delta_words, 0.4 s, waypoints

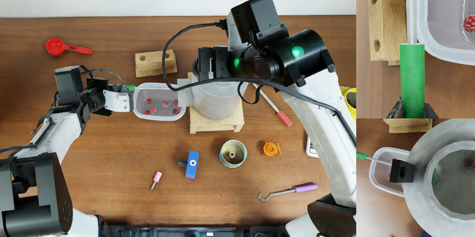R 79 574 329, -37 85 39, 93 32 19, 95. L -185 786 383, 42 66 63, 3 68 -73, 14. Camera 898, -1 94 35, 100 1 0

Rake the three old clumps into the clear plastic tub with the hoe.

L right 8 up 2 near 18 ccw 5 tipright 1 close 14
